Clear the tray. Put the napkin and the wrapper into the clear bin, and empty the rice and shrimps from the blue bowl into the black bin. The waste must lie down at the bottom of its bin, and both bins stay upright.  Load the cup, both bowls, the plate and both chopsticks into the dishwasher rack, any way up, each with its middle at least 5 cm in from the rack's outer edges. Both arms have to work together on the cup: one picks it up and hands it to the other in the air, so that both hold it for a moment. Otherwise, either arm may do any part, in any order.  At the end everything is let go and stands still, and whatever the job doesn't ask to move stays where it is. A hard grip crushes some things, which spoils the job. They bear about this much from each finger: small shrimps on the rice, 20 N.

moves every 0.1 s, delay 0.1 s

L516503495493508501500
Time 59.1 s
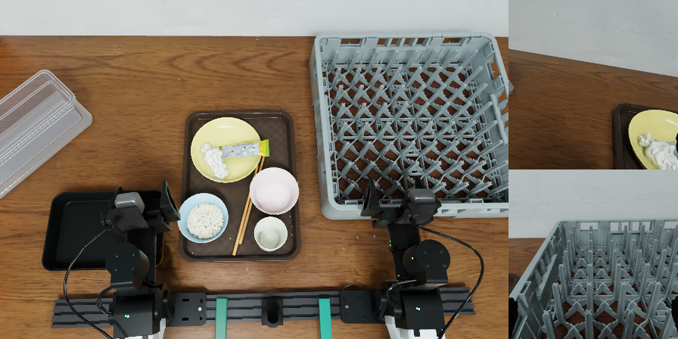C570 R572681310497507600600501503096 L440684305490512599599489511095

L533506489485515502500
L550496484487523504500
L556480482493527505500
L556484481492527506500
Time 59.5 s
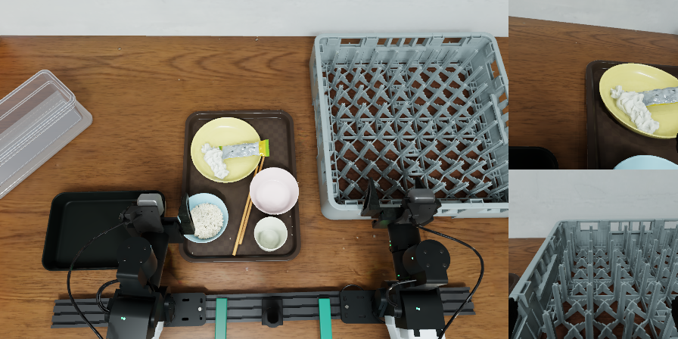C570 R572681310497507600600501503096 L452692301511532594599490492095

L555489481488527508500
L558491481487528511500
L561491481486529512500
L562493481487529512500
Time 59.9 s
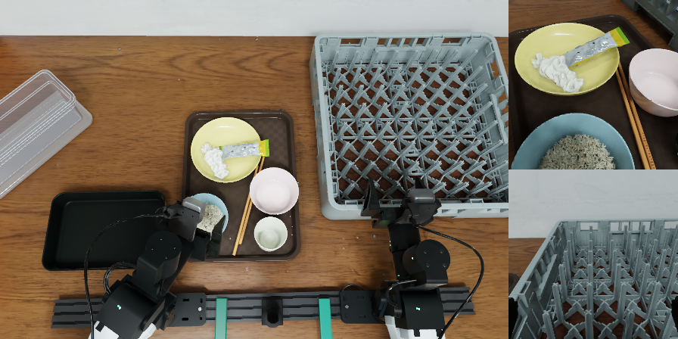C570 R572681310497507600600501503096 L475694292541555573588497453095

L562493481488529512500
L562493482490530512500
L565491482491532512500
L556489485494528509500
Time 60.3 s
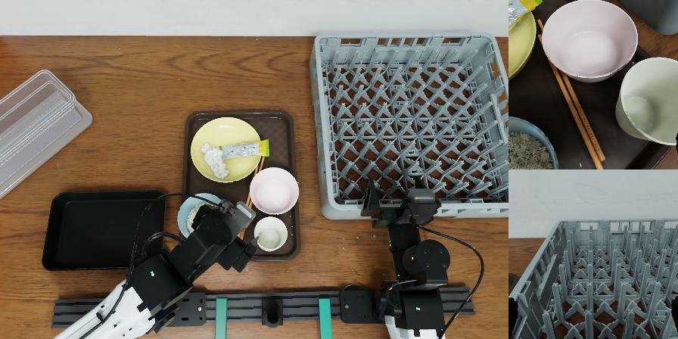C570 R572681310497507600600501503096 L491696287547573549572501431095

L547488487496524506500
L530486492499515501500
L520484497501509498500
L512484500502505497500
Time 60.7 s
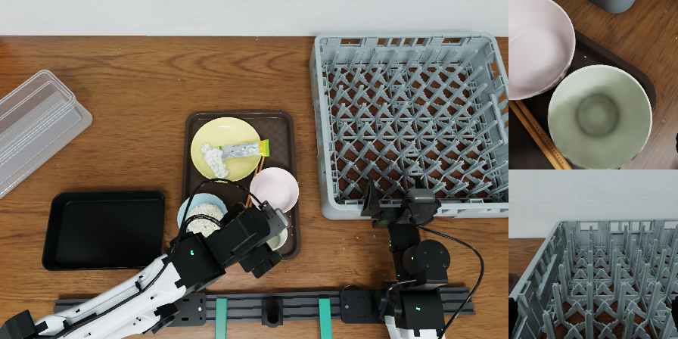C570 R572681310497507600600501503096 L502698283547582533556501417095

L511484502502504497500
L510485502502504497500
L510485502502503496500
L508488501502502497500
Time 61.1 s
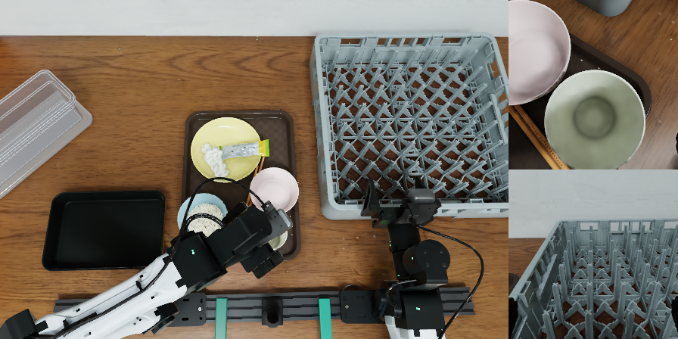C570 R572681310497507600600501503096 L504696283549581533554501416095

L505493501
L503496501
L501498501
hold
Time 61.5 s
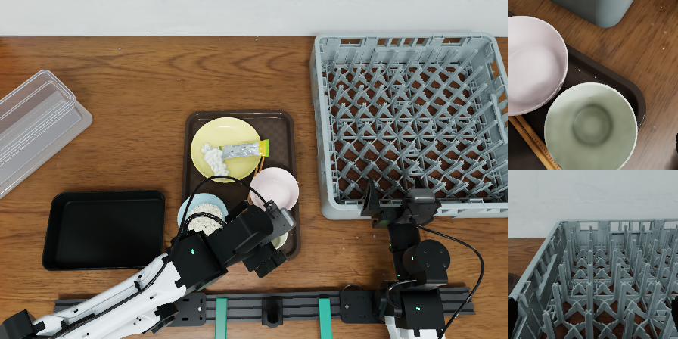C570 R572681310497507600600501503096 L505694283550580533553502415095

hold
L505510504499500502500
L509521508497500504500
L506533506495500508500
L501538502493500511500
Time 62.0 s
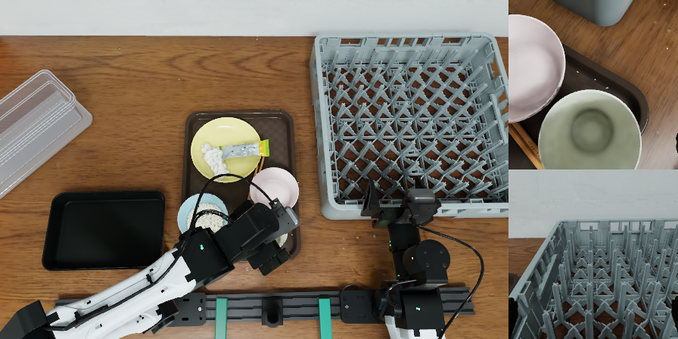C570 R572681310497507600600501503096 L507700285547583530552501415095

L498535500493500510500
L498531500494500509500
L499518501497500505500
L499508501
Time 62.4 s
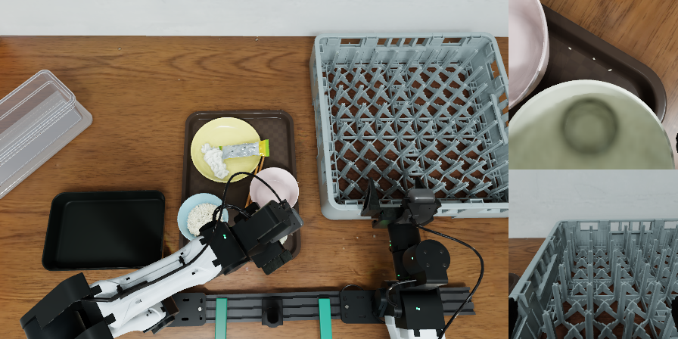C570 R572681310497507600600501503096 L507710285537590523551501414095

hold
hold
hold
hold
hold
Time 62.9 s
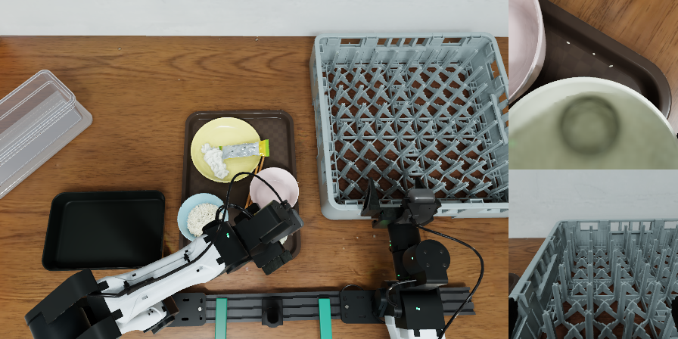C570 R572681310497507600600501503096 L507710285537590523551501414095

hold
L499501501500499500469
L499501501500499500469
R491498503499494509500 L499501501500499500485
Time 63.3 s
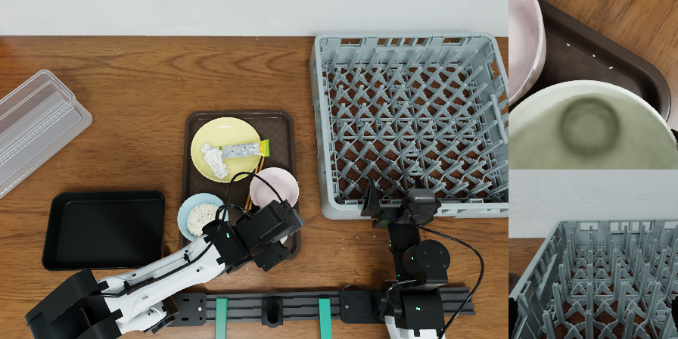C570 R572681310497507600600501503096 L507710285537590523551501414072

R483496505498488518500 L498501501500499500492
R471494508494480530500 L501480502504499493492
R464490508491475537500 L503458503509499486492
R458484508489472542500 L503442509508494477490
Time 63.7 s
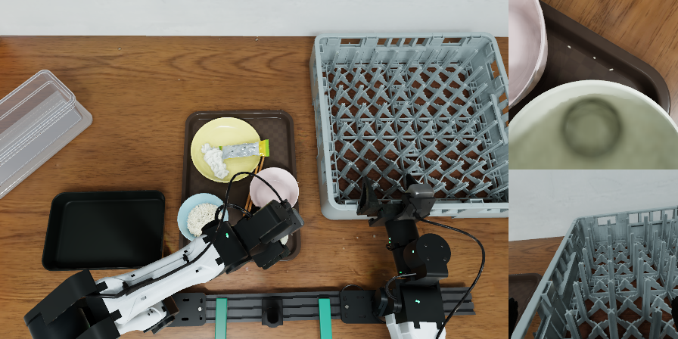C570 R567683313482512598596523515096 L508706285542587526552501414072

R455477507489470544500 L500439513504488472490
R454477507488470544500 L496454520492480468490
R455480506486470543500 L494467523483476464490
R457483505482470541500 L491484524475475462490
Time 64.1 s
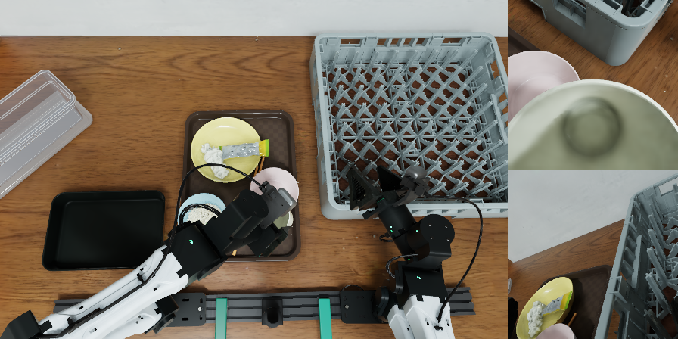C570 R554681317451509587571561534096 L508686295563566541565485426072

R457484505478469540500 L490498520469477461490
R457485505475468537500 L492504519466480459490
R456486505472467535500 L493505519464482457490
R456489504469467531500 L493507521462486456490
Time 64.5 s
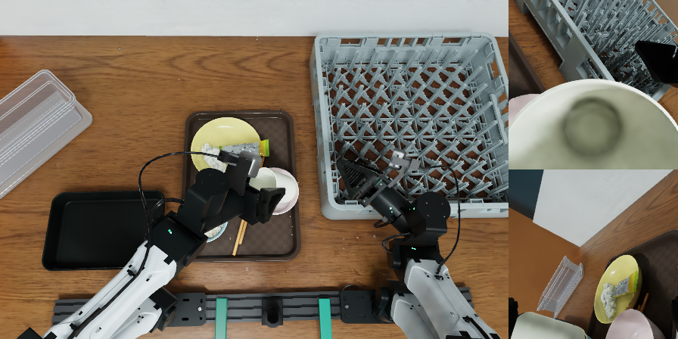C570 R542681321426505568533590529096 L505680309577540550564441450072

R457489503468467529500 L492507522461490455490
R466490502472473522500 L492505523462495455490
R473494500475477517500 L492506523461499456490
R483492499486485510500 L494509518463503463490
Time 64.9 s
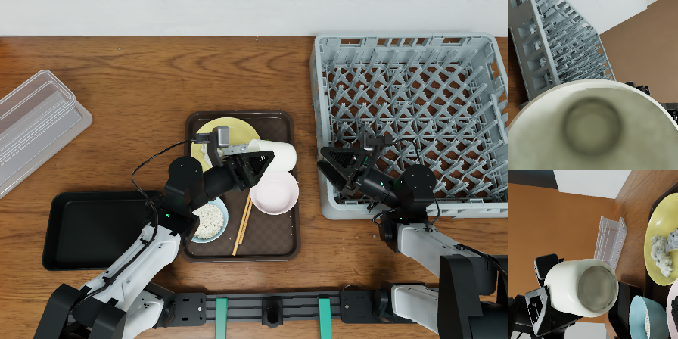C570 R531681322410501544504600505096 L501675323584509554528409471072

R490492499493491506500 L495511514465506469490
R495491500498495503500 L498510504474506480490
R496491501500496501500 L500507498482505489490
R497492502501497500500 L502501495490504494490
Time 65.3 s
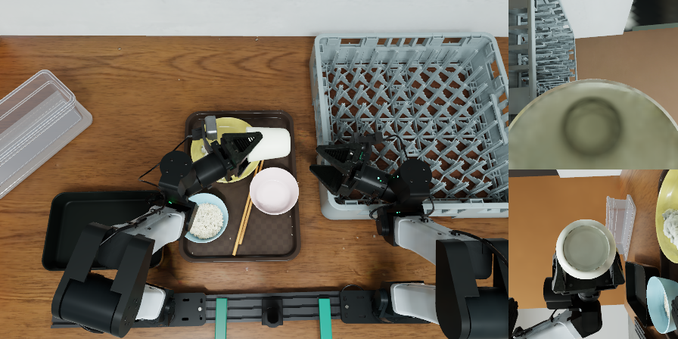C570 R529681321408500539499600497096 L499677328586501551505400494072

R497491503502498500500 L502499496496503497490
R498492502503498500500 L501499498498502498490
R499495501
R499497500
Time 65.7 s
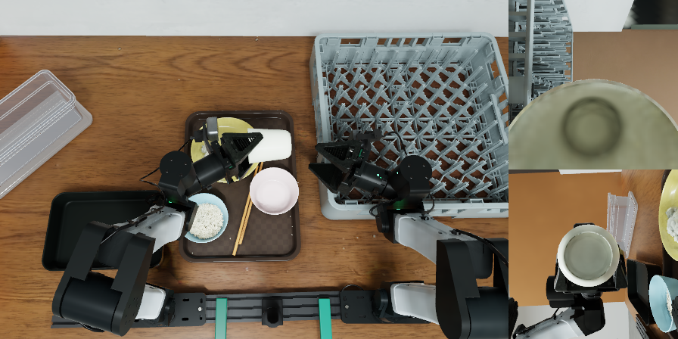C570 R528679322407500537499600498096 L500677327587500549501400499072

hold
hold
hold
hold
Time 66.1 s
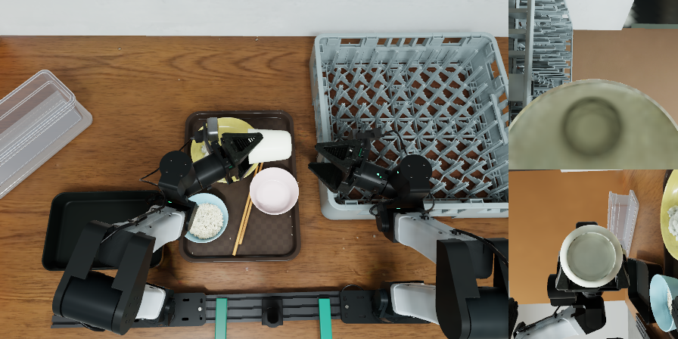C570 R528679322407500537499600498096 L500677327587500549500400500072

R486498506
R471497511
R464499517
R466505523498505500500
R471506524498507500500
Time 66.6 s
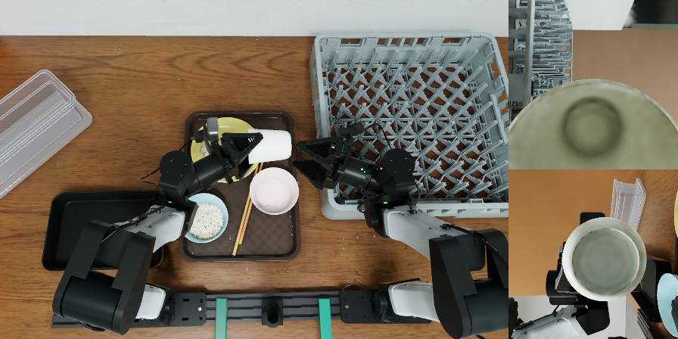C570 R516677323405499531499600500096 L500677327587500549500400500072

R475505524498508500500
R486504519499507500500
R496504514499506500500
R502505510499505500491
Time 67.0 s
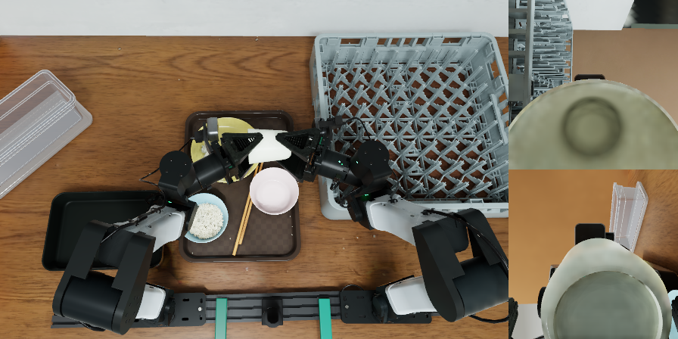C570 R509677327406499533499600500096 L500677327587500549500400500072

R502505507499504500491
R502505506499503500495
R502505505499503500500
R501504504
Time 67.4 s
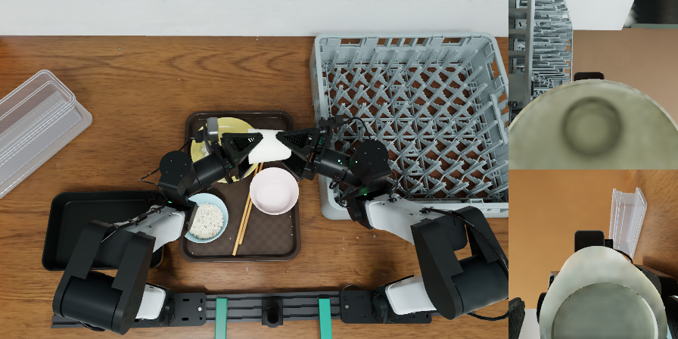C570 R509678328406499535499600499087 L500677327587500549500400500072

R501502502
R501502501499501500490
R500501500499500500490
R500501500500500499495
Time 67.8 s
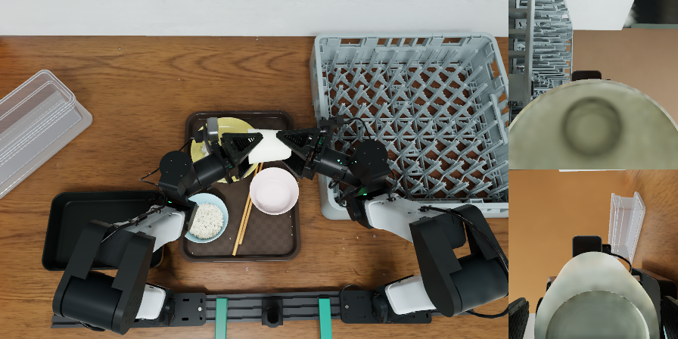C570 R509678329407500537499600499078 L500677327587500549500400500072

hold
hold
hold
hold
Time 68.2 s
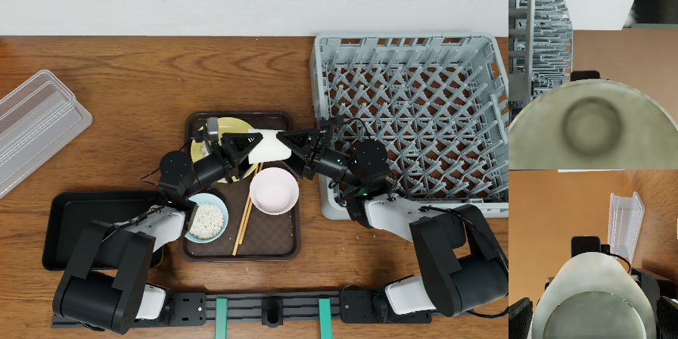C570 R509679329407500537499600498077 L500677327587500549501400499072

hold
R500499499501500500477
R500498499501500500477
R500499499500500500489
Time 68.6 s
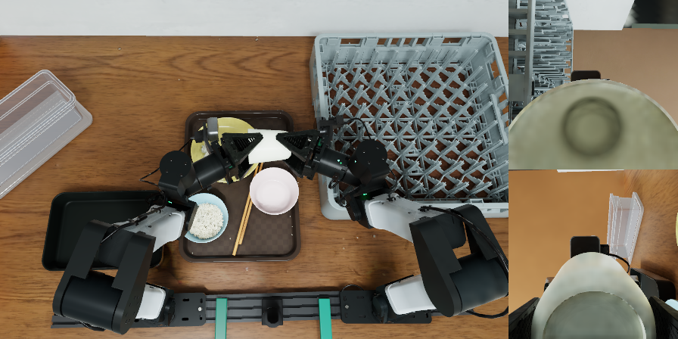C570 R509679329407500537500600499065 L500677327587500549501400499072

R500500499500500500491
R500500499500500500491
R500500499500500500491
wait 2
L500497499500500500524
L500495499501499500524
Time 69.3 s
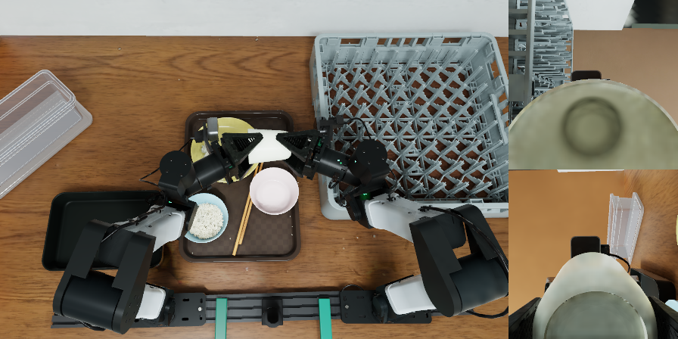C570 R509679329407500537500600498064 L500677327587500549501400499080

L493491494502500500515
L487488490504500499500
L471492482502497501500
L461505474498497504500
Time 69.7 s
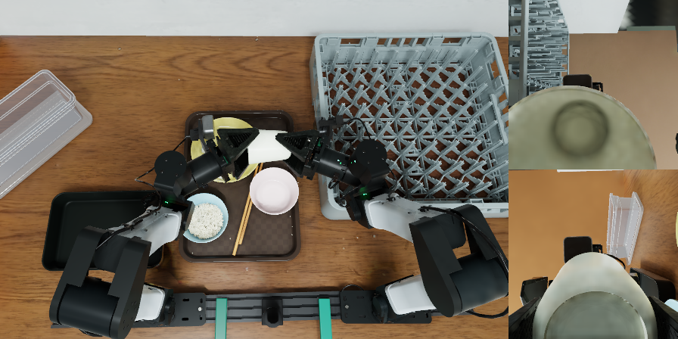C570 R509678329407500537500600499064 L495674326586499551500400497095

R519496500501501500490 L465518482494488512491
R536490499503502500490 L478531492490483519491
R558490501506512495490 L484538502490480529488
R570495501507521489490 L482539511492478537492
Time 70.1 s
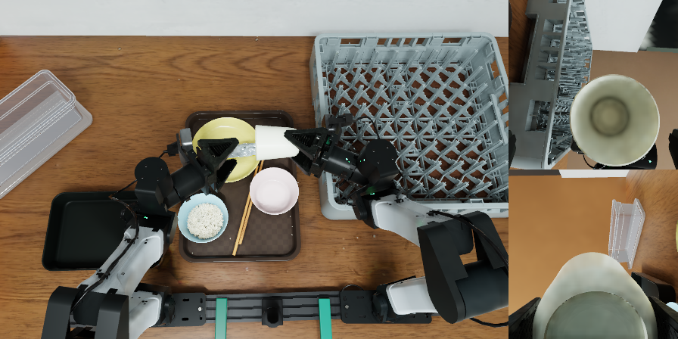C570 R519676331410501543501600500064 L486683322576523561516403517083

R577498502508527482490 L481532518496481546489
R581497506510531477490 L479526523498485552492
R584498510509532472490 L476525523499490556489
R585500513506532469490 L474529522498493558493
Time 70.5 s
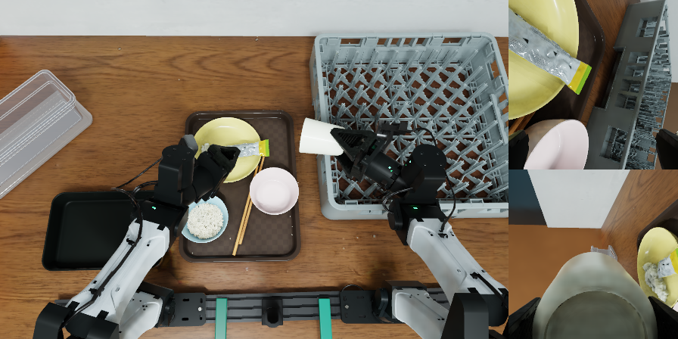C570 R546677331430517569520598496064 L483694325547563562556424534068

R587499517503529465490 L474528518497498558491
R590491521502527462490 L474524516497501557494
R592488520498524460490 L476518514498503549493
R593490518493522460490 L479514511499504543500
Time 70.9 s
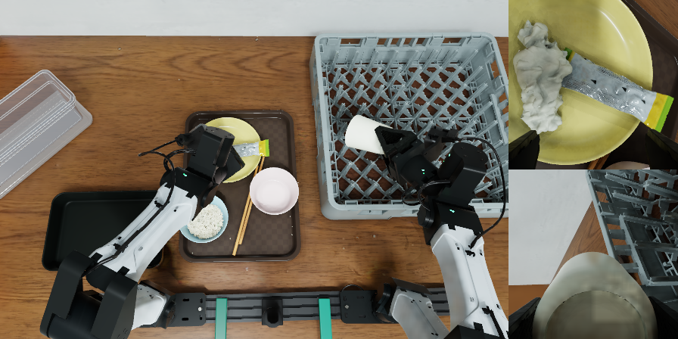C570 R573679334464541584547586478064 L479704330507583555587468537058

R594493517488520461490 L484507506500503529500
R595494515484518461490 L489502503501502517500
R596494513479515463490 L492499500501500510500
R598494511476513464490 L495500498500500506500
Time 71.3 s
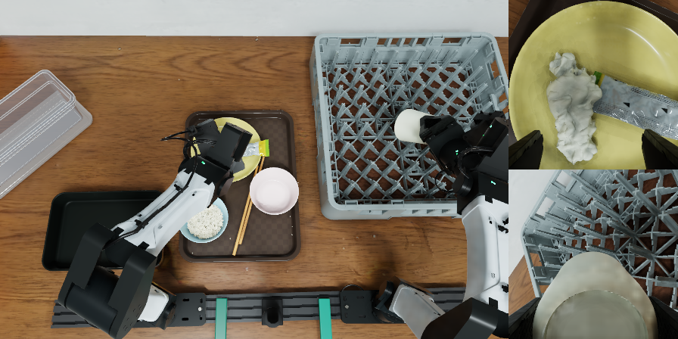C570 R601678338498564577567558453064 L476705332491583555593487535056

R596498510473511466490 L497501497500500505500
R593502508471509469490 L498503497499501504500
R575508505476507475490 L499503497499500503500
R560511502481505481490 L499503498
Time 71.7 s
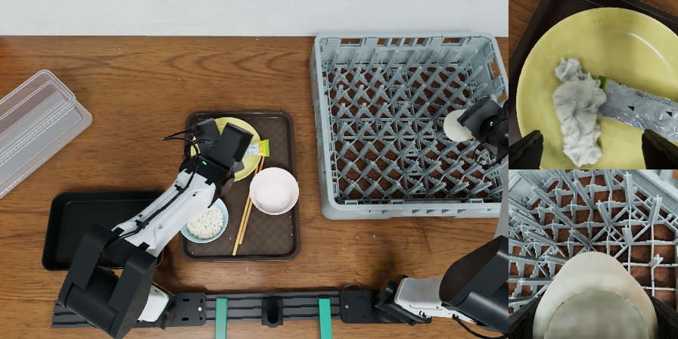C570 R627679343525580555574520436064 L475705331488583555593490535056

R536508498488503488490 L500502498
R523502499494503493490
R514499500498502496490
R511498501
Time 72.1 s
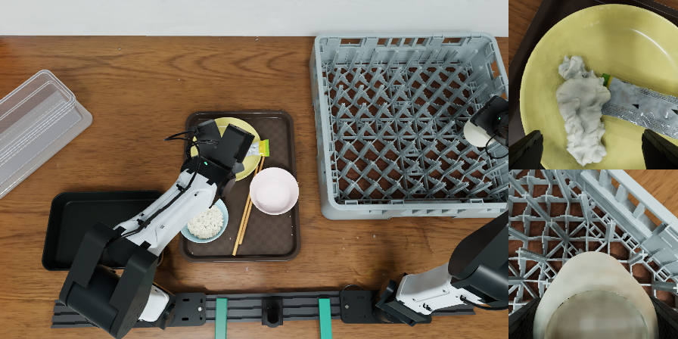C570 R634681342534582546575506434064 L475705331487583555593491534056

R509499502
R509500502
R507500501
R505501500
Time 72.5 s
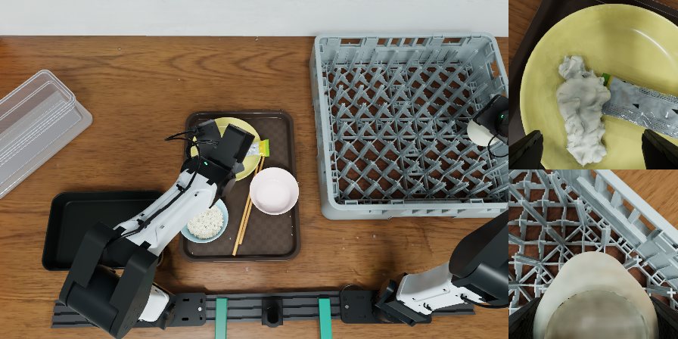C570 R635681342535582546574505433064 L475705331487583555593492534056

R502500501
hold
hold
hold
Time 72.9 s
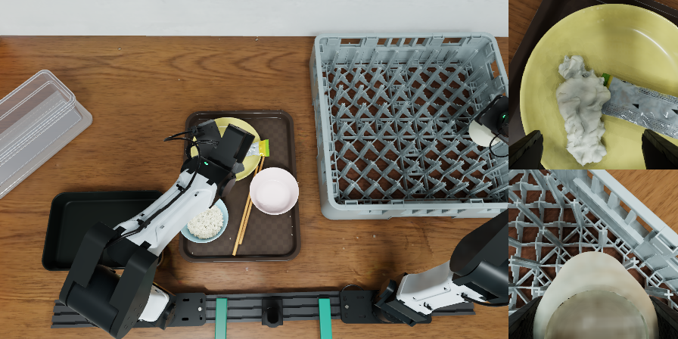C570 R636681342535582545574505433064 L475706331487583555593491535056

hold
R502517499496501503490 L500512501498501501500
R505533497492502506490 L500524503495501503500
R505551497489502508490 L500534502493501504500
R503560497487502509490 L500537502492500504500
R500551498489501508490 L501530503495501503500
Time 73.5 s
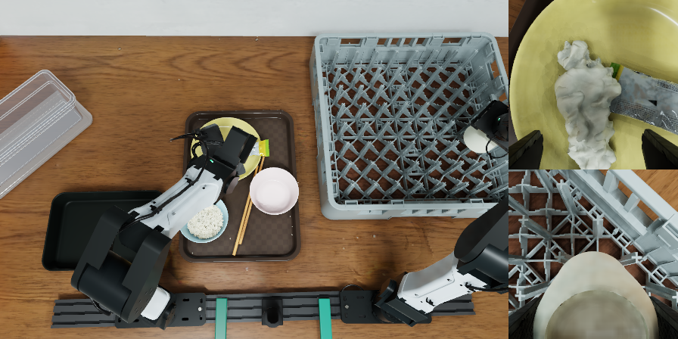C570 R638694342530588536573503432064 L475715331483586548594498535056

R499541499492501506490 L501524503496501502500
R499521499496501503490 L501513503
R500508499 L501505503
L501502502500501500495
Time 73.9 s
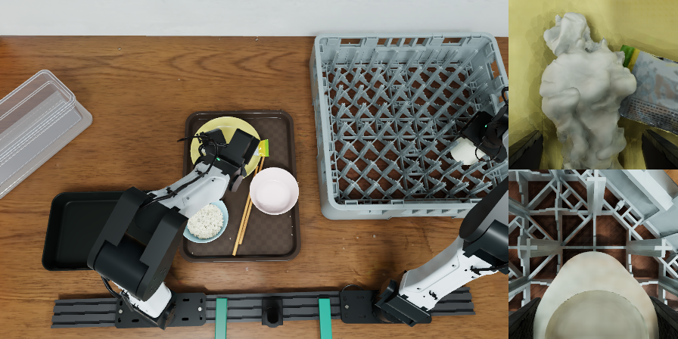C570 R637705342526592529573501432064 L475721331482587545594501535056

L500503502500501500495
L500503501
L500502501
hold
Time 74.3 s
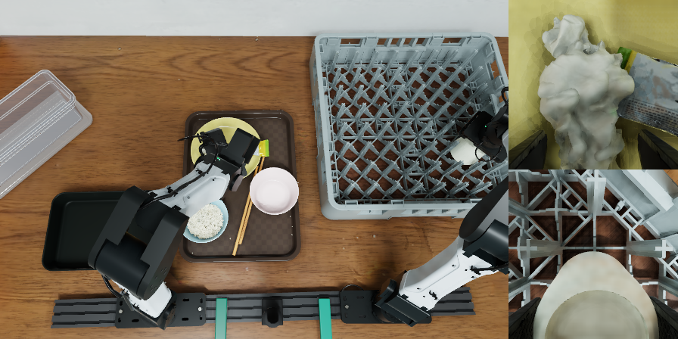C570 R638705342526592529573501431064 L475721331482587545594501535052

hold
L500502500500500500495
L500502499499500500495
hold
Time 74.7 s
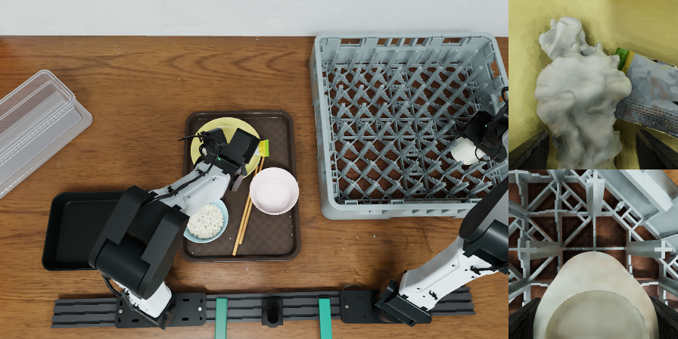C570 R638705342526592529572501431064 L476721332482587546594501535047

hold
hold
hold
R499501499500500500519
R499501499500500500519
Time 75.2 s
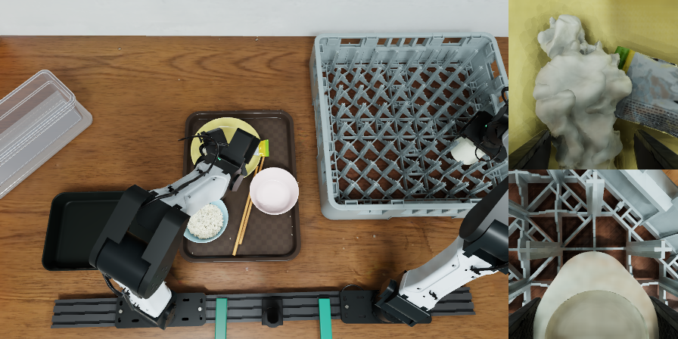C570 R638704342526592529572501431066 L476721332482587545594501535047

R499501498500500501513 L500500500500500500473
R498502498 L499500500500500500473
R498476498505500497500 L499500500500500500487
R498451499510500493500 L500500500500500500494
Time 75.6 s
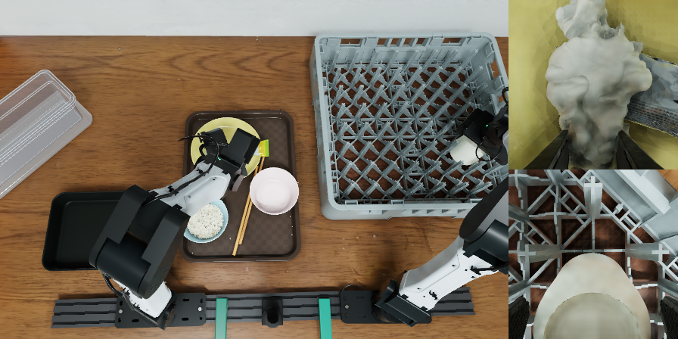C570 R638704342527592530572502431082 L476721332482587545594501535026

R484435497511494494500 L502478504506500496495
R470428496509489495500 L504456509512500493495
R444452494502478499493 L484441515513491488505
R426473497498469502493 L463434519512483485500
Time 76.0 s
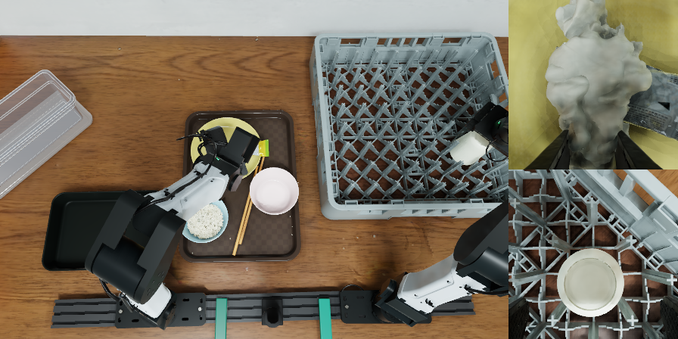C570 R633686338530588537575503434079 L476714333486586550594495535025

R412492498495462505492 L440444524509474482500
R407504494492460506495 L433452527509470479500
R407508492491460507493 L430465527506468478500
R407507491491460506495 L430474526504467478500
